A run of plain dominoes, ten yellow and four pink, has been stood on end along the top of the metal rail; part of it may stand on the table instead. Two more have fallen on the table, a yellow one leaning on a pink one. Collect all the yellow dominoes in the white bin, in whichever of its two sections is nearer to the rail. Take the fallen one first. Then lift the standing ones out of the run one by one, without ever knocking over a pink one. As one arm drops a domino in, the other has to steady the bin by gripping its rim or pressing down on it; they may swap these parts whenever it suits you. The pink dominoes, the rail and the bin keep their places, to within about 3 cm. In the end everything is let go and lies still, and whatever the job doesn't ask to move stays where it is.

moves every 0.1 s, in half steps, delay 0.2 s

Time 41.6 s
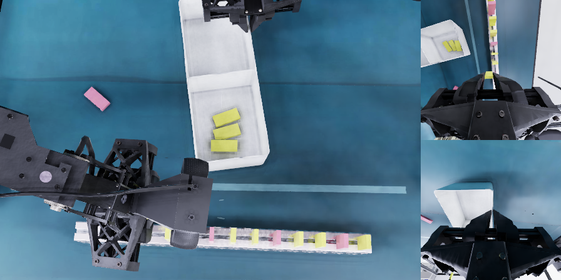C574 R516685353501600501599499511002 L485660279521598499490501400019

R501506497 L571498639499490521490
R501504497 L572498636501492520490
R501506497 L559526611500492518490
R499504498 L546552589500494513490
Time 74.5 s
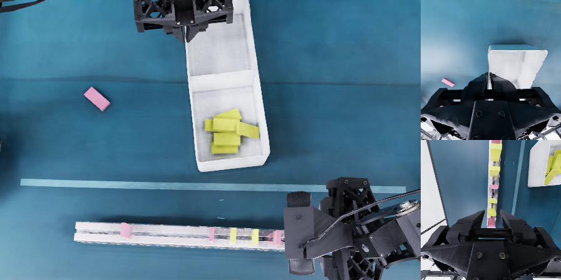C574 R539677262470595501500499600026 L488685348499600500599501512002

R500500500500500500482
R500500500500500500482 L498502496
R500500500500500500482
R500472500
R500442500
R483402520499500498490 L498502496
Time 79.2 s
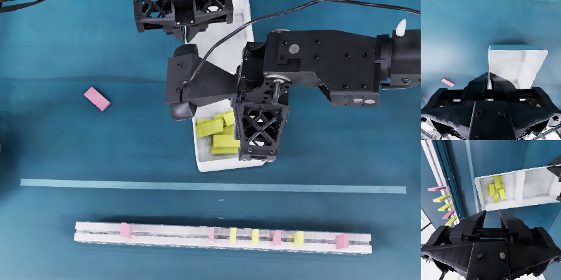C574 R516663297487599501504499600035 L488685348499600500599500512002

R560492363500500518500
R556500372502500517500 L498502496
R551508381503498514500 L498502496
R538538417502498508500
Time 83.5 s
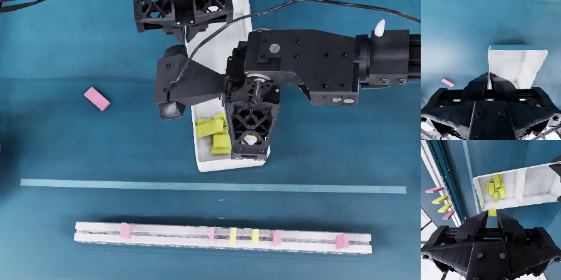C574 R512669306500600501506499600018 L488685348499600500599500512002

R496582506 L498502496
R498560505
R499538503
R500516504
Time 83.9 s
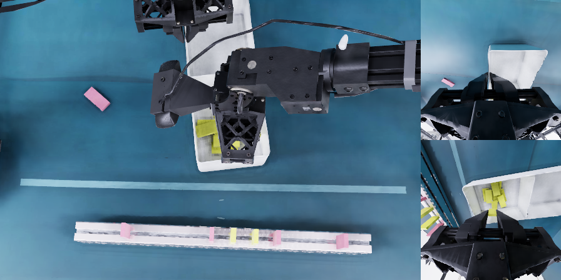C574 R511684307500600501505499600018 L488685348499600500599500512002

R500504504
R501496502
R502496504
R499496503 L498502496
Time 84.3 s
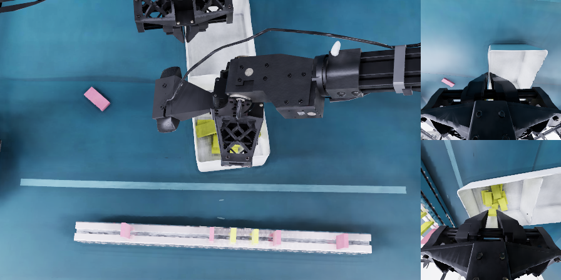C574 R511686307500600501505499600018 L488685348499600500599500512002

R499494503
R499496503
R498494505
R500496504
R499494503
R501496502
R500496500
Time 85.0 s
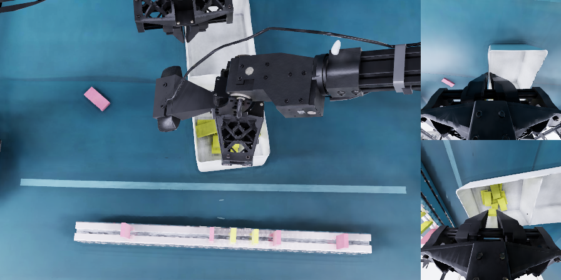C574 R511687307500600501505499600018 L488685348499600500599500512002

hold
R499496498
R498496501
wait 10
R500498500499500498515
R500496500499500498515
R498468501499500503512
R494442501
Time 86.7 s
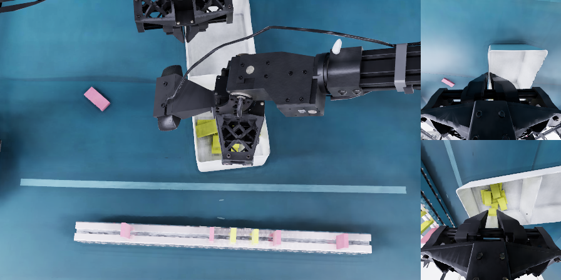C574 R511686307501600501505499600031 L488685348499600500599500512002

R494406483501500511500
R497382463502500512500
R499400415501500520505
R504430372502496526505
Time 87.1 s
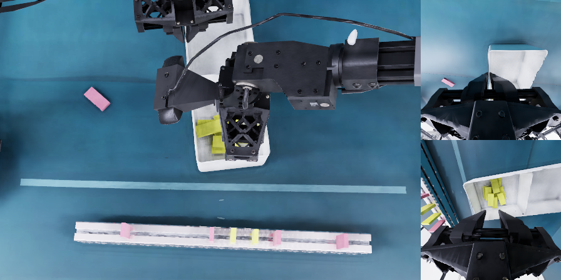C574 R512670305495600501507499600033 L488685348499600500599500512002

R510460344502494526506
R514478340501494524500
R515490355502496521505
R514496369502496521500
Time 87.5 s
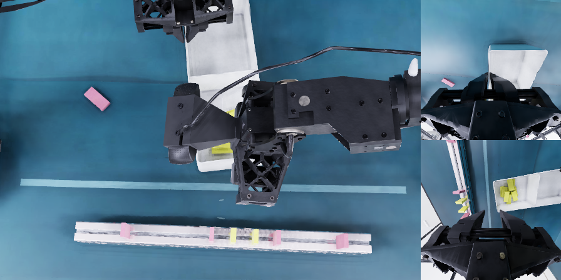C574 R513661279479598502506500600040 L488685348499600500599500512002

R511528404503496514500
R507556436502496508500
R505578470
R504592491
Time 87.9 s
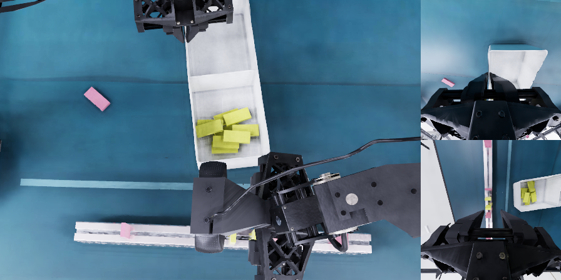C574 R514663264470595501505500600042 L488685348499600500599500512002

R504582495
R504568495
R505546497
R504530495
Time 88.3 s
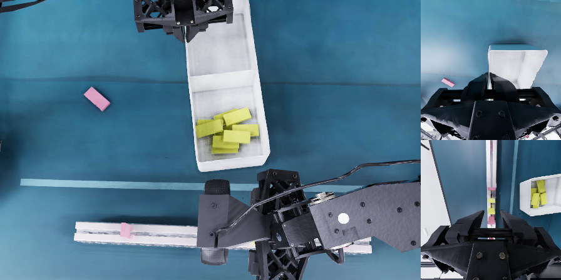C574 R514673263469595501505500600042 L488685348499600500599500512002

R505524497
R505522497
R505522497
R505522497
R504516495
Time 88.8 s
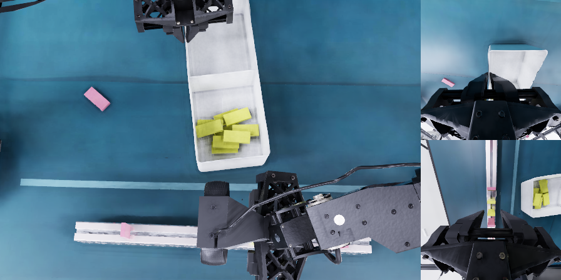C574 R514675263469595502505500600042 L488685348499600500599500512002

R503510496
R503506496
hold
hold
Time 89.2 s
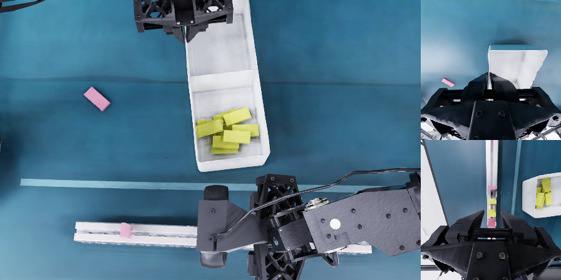C574 R514677263470595502505499600042 L488685348499600500599500512002

hold
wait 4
R498498501500502500460
R498498501500502500460
R500500500500500500472
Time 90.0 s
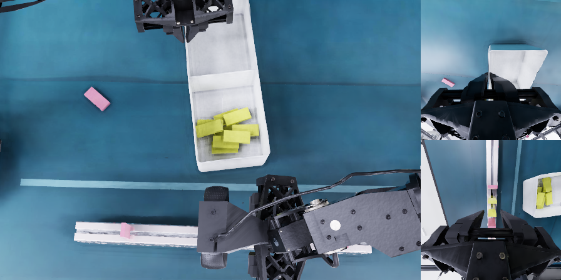C574 R515677263471596502505499600028 L488685348499600500599500512002

R498498501501500502482
R498498501501500502482
R499498498500500500482
R502472499
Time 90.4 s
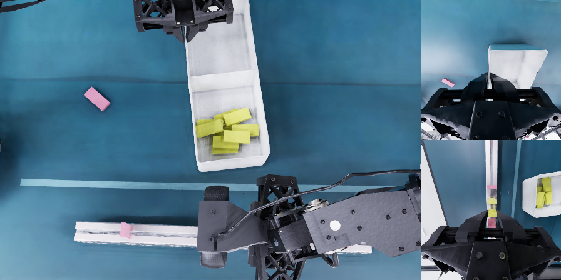C574 R515677263470595503505499600019 L488685348500600500599500512002

R499444498
R492414533499500498490
R485396566498498496490
R479424617496502488490
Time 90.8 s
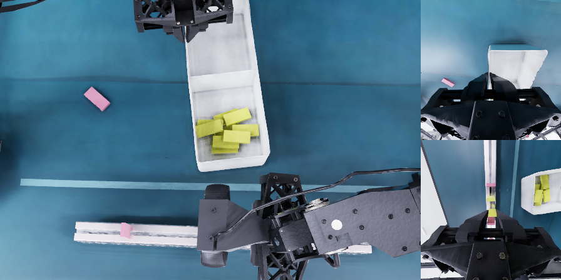C574 R516670265475597503503498600019 L488685348500600500599500512002

R478458649496506484490
R478480662497506481490
R480492661499504480490
R480502650499504480490
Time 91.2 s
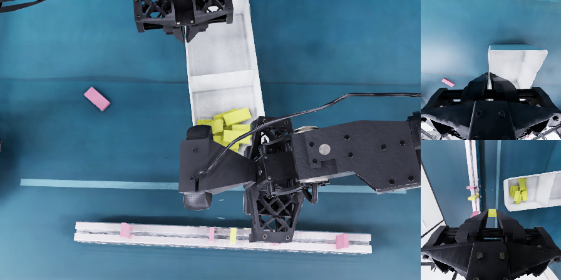C574 R514664286484599502503498600019 L488685348500600500599500512002

R483512642498504479490
R487544601496504484490
R491572565498502492490
R491582530
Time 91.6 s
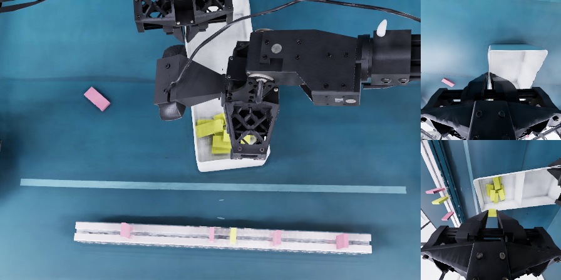C574 R512668310498600501505499600019 L488685348500600500599500512002

R496586509499500498490
R500570504
R502550504
R504524503
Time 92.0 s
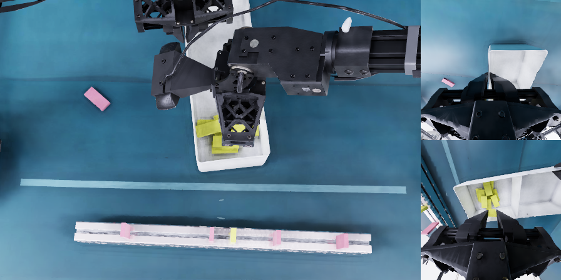C574 R510682313500600501505499600019 L488685348500600500599500512002

R504510503
R504502503
hold
hold
